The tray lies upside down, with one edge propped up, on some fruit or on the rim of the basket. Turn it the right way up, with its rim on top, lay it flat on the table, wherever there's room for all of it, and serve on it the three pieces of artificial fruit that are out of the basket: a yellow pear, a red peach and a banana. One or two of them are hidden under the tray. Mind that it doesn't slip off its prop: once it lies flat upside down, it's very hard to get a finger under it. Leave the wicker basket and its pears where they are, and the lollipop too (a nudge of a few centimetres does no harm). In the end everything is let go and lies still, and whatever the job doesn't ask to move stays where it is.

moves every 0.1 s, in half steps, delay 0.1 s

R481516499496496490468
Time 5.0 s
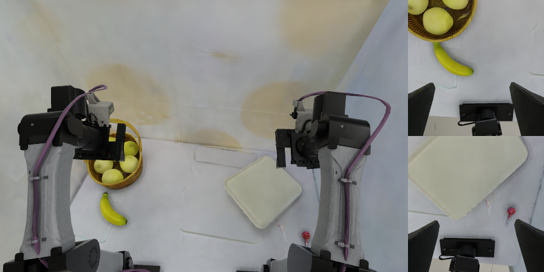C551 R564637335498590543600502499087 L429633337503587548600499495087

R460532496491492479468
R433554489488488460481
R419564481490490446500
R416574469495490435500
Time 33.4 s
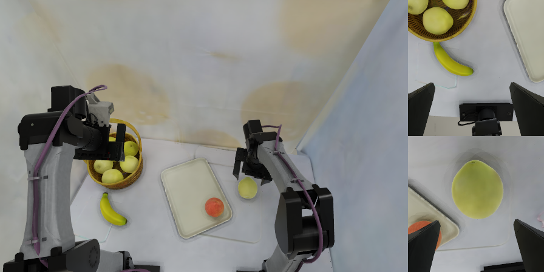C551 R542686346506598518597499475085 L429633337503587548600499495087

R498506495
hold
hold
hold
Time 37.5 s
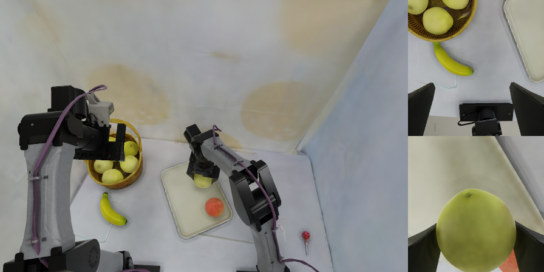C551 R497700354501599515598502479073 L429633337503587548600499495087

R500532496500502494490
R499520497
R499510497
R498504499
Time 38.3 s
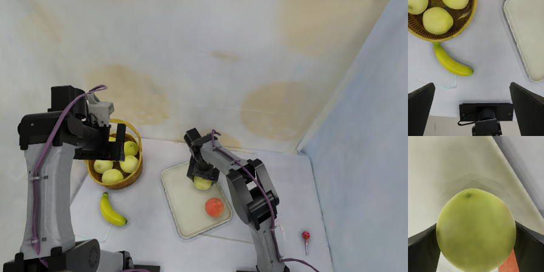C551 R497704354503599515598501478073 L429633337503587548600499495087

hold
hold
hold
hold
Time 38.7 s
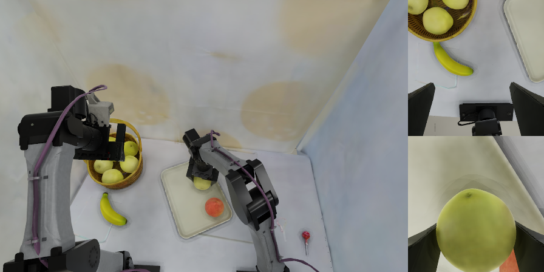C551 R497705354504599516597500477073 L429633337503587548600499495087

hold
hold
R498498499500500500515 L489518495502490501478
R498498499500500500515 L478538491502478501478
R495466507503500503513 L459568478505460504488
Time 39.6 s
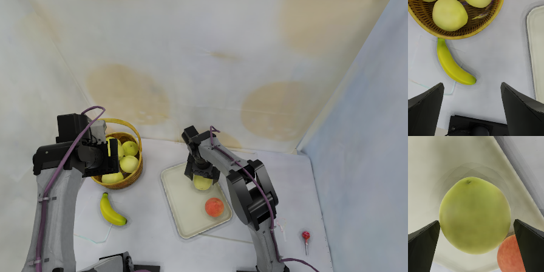C551 R497698353506599514597498478085 L421652334488584553598501521066

R559394505504498510500 L433620448515428506500
R606408495501498509500 L439610448515432506500
R640410498500498511500 L444600448515436506500
R658424486496496509500 L454586459513446505500
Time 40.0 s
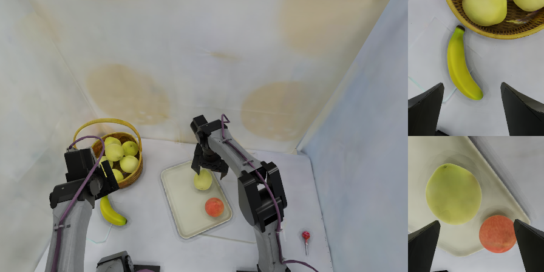C551 R508687353505599511597498476085 L412673327468579552585501552066

R661440479495492507500 L463578465511456505500
R658454471493490506500 L473564476507470503500
R656458466495488507500 L481554483503480503500
R646460462497488507500 L489530491503488503500
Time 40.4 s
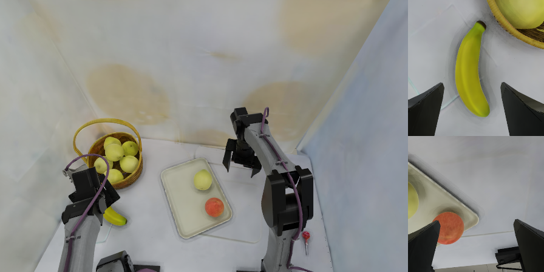C551 R536681351505600505596497472085 L408686323457576549574499567066

R636460460501488507500 L491514492501490503500
R618462463501488507500 L492504494501492503500
R602466463504488506500 L493500497501494503500
R580468469504488506500 L493500497501494503500
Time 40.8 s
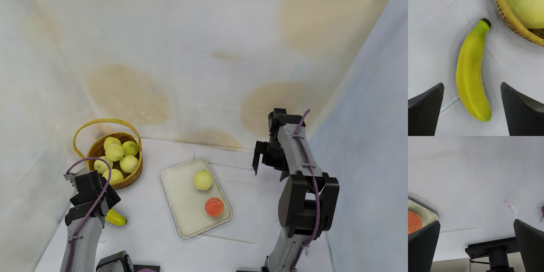C551 R560679347504600501596496471085 L407689322455576548572499569066

R567470470507488505500 L493500497
R537470479508490506500 L494500498
R514470487508490506500 L496500498
R498472490508492506500
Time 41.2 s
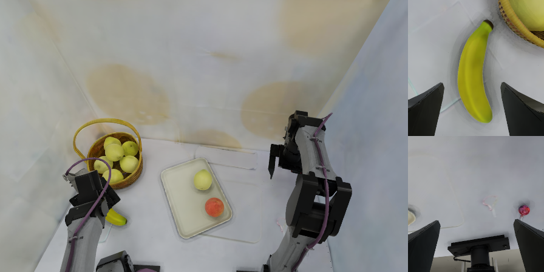C551 R571678344504600500596496473085 L406689322454575547571499571066

R495472491508494506500
R495472491508496506500
R495472491509498504500
R496478494507500503500
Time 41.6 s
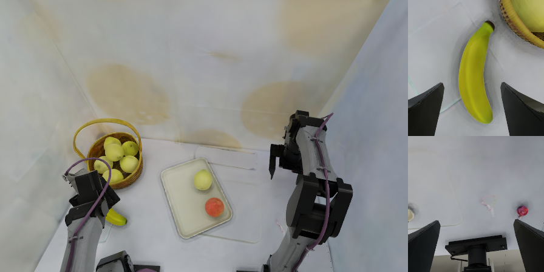C551 R571677343503600501597498476085 L406689322453575547570500571066

R498488495
hold
hold
hold
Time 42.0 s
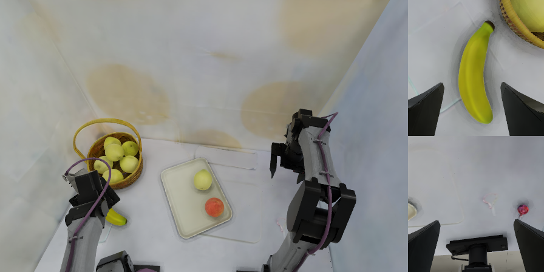C551 R571675343502600504597500476085 L406689322453575547570500571066

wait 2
L496522498
L493544495503498499500
L495568491
L499580491
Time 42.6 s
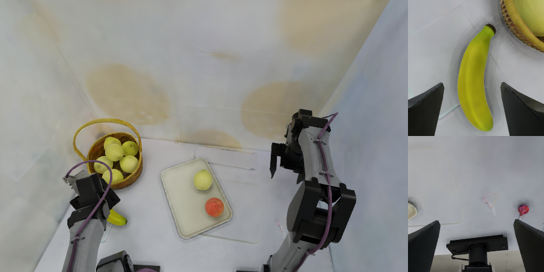C551 R570675343501600504597500476085 L405693323452573548569498572066

L505576493493502497500
L506568492493504497500
L505550493494504498500
L504538495494504498500
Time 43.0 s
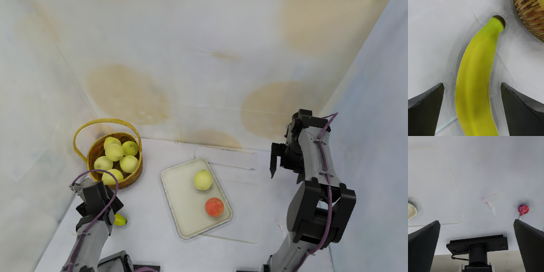C551 R570675343501600504597500476085 L405704322451573548569498573066

L506524496494504498500
L505514498494504498500
L503506497
L503504499
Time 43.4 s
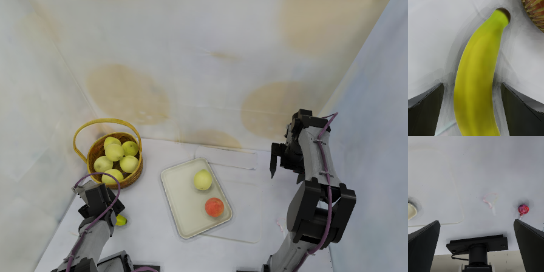C551 R570675343501600504597500476085 L405707322452574547569499573066

L504504500
L504504500
L504504500
hold
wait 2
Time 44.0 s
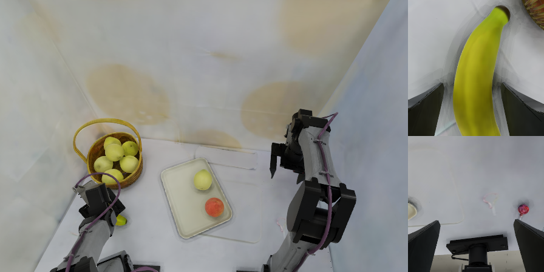C551 R570675343501600504597500476085 L405707322452574547569499572066

hold
hold
L500500500500500500460
L500500500501500498460
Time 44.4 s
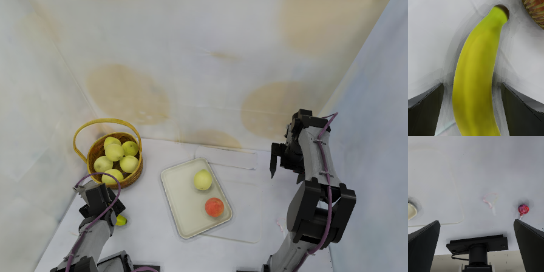C551 R570675343501600504597500476085 L405708322453575547570499572057

L500500500500500500460
L498500499500498500461
L498500499500498500461
L498498499500498500461
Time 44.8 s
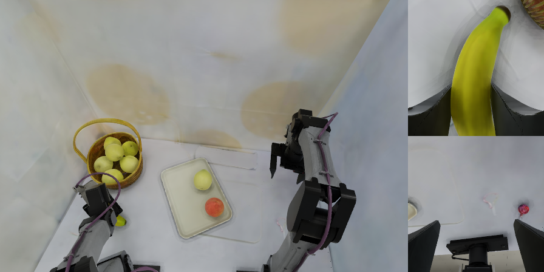C551 R570675343501600504597500476085 L406708322453575547570499571040

L494464508504498502490
L491428516507498503490
L497414507505496504490
L501412498504492506490
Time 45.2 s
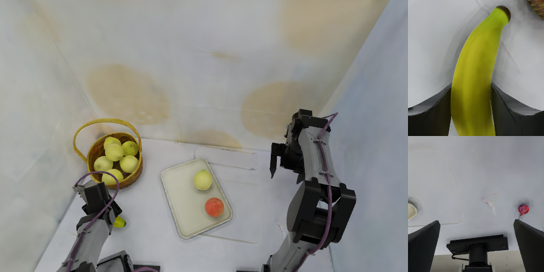C551 R570675343501600504597500476085 L406704320455577544570501571040

L520448467491488505490
L538476446483488504490
L552478465490494504490
L557466498500500504490
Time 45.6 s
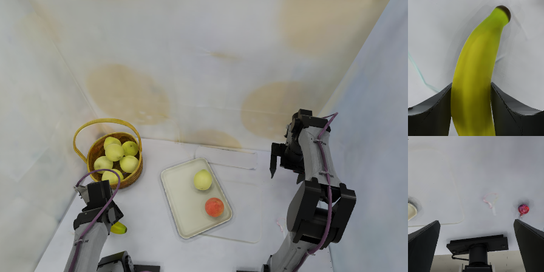C551 R570675343501600504597500476085 L413700310456584532570510570040

L581452539513510499490
L602448561520516493490
L623452578523518492490
L632462584519516495490
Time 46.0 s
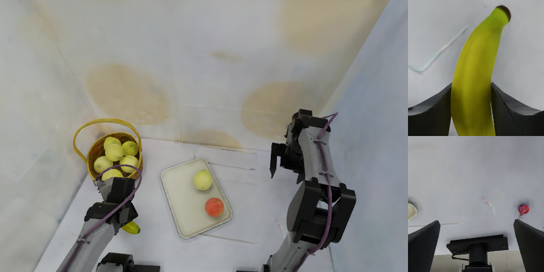C551 R570675343501600504597500476085 L428695314463584539581509559040

L636474584520512498490
L636480584523510497490
L634482583528508495490
L631484579528510495490
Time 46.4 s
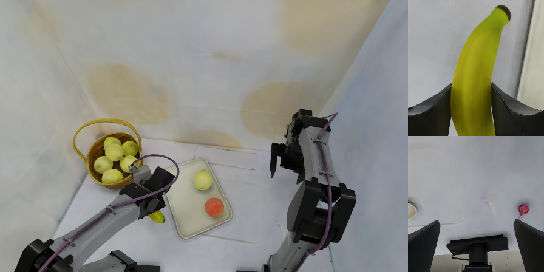C551 R570675343501600504597500476085 L452694325470583546589507545040

L617490567528508496490
L606494558525508498490
L577512543520502500490
L557528535518500499490
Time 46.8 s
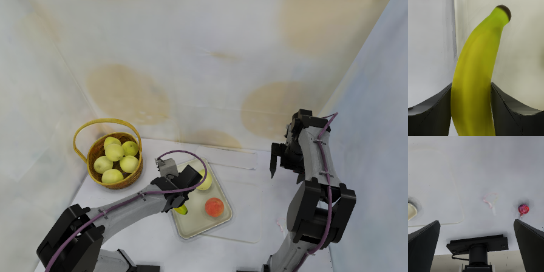C551 R570675343501600504597500476085 L471696334476579556593502537040

L529542523513498499490
L513548514511496500490
L496546500505496504490
L493540495504496506490
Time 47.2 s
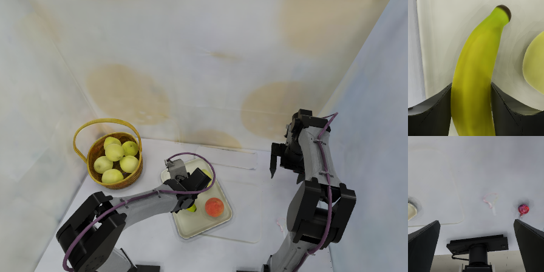C551 R570675343501600504597500476085 L477703338478577561593498536040

L496520498505498504490
L498510499505498504490
L497504501506498502490
L499502502506498502490
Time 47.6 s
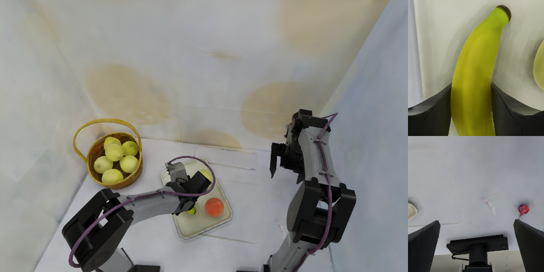C551 R570675343501600504597500476085 L476706338477577560593499537040

hold
hold
hold
hold
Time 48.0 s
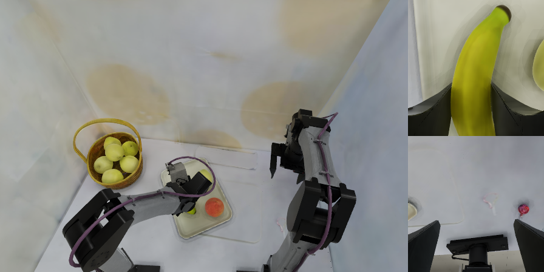C551 R570675343501600504597500476085 L476706338477576561593499537040

hold
hold
hold
hold
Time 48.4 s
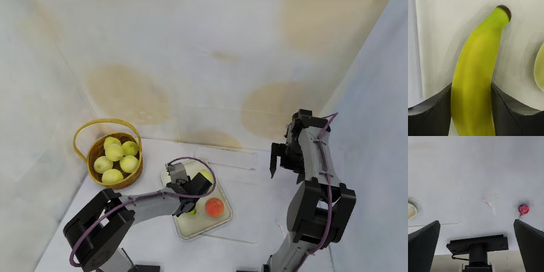C551 R570675343501600504597500476085 L476706338476575562593499537040

L501502498500500500517
L501502498500500500517
L500500500500500500515
L500500500
hold
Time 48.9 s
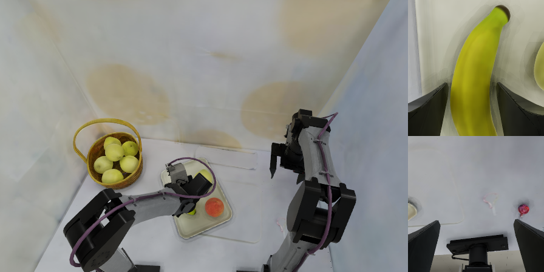C551 R570675343501600504597500476085 L476706338476575562593499537055

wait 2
L506468507501500498500
L512436514504500495500
L512398529505500493500
L513368542511500489500
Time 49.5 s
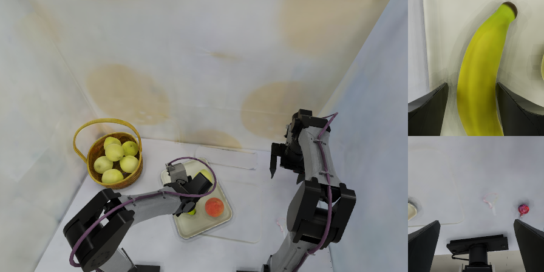C551 R570675343501600504597500476085 L475704337473576559593503537055

L502376542508500491500
L483398534504502495500
L481418529
L487422525
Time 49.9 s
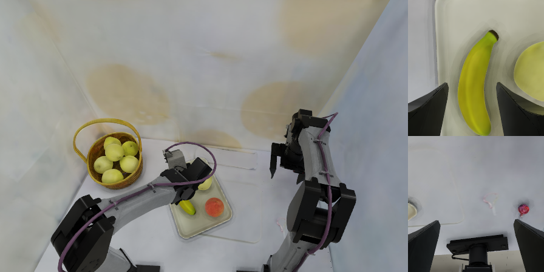C551 R570675343501600504597500476085 L475689342474575561592501538055

L498436521502504494500
L500452515503504493500
L501466509503502493500
L500470506502502494500
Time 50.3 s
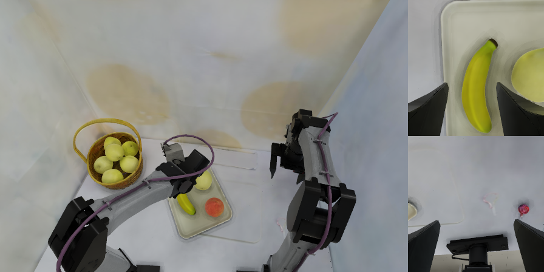C551 R570675343501600504597500476085 L474684344474575561593502538055

L501470507502502494500
L501470509502502494500
L501472507503502493500
L500482504
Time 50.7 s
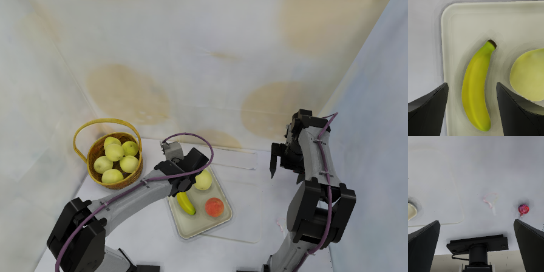C551 R570675343501600504597500476085 L474682344475575561593500537055

L500494500
hold
hold
hold
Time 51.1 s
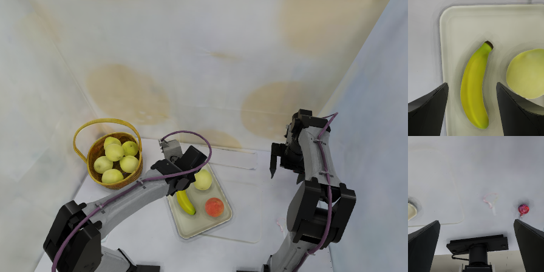C551 R570675343501600504597500476085 L474680345477575562593498536055

hold
hold
hold
hold
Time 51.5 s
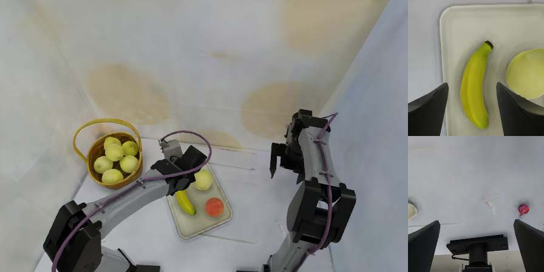C551 R570675343501600504597500476085 L474680345477575562593498536055

hold
hold
hold
hold
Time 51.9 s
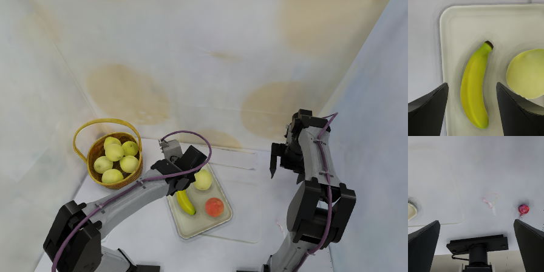C551 R570675343501600504597500476085 L474680345477575562593498536055

hold
hold
hold
hold
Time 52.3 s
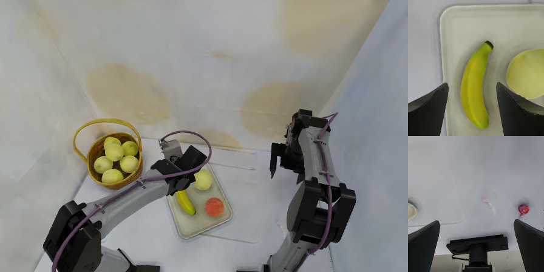C551 R570675343501600504597500476085 L474680345477575562593498536055

done
